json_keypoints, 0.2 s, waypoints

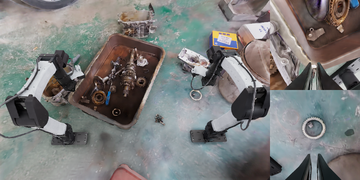R 272 -388 151, -1 0 -100, 89 -46 -1, 12. L 247 373 161, -5 -8 -100, -73 -67 9, 10. Camera -170 23 928, 47 0 -88, -2 -100 0
{"right": {"points": [273.2, -387.8, 270.7, 257.7, -380.2, 150.9, 286.5, -395.1, 150.6]}, "left": {"points": [252.4, 382.3, 280.8, 235.6, 363.1, 162.6, 257.5, 383.1, 159.9]}}

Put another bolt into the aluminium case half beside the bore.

{"right": {"points": [273.4, -387.8, 270.8, 258.5, -380.4, 150.9, 286.2, -394.8, 150.6]}, "left": {"points": [271.7, 451.2, 296.9, 264.7, 439.6, 177.3, 278.3, 454.2, 176.7]}}
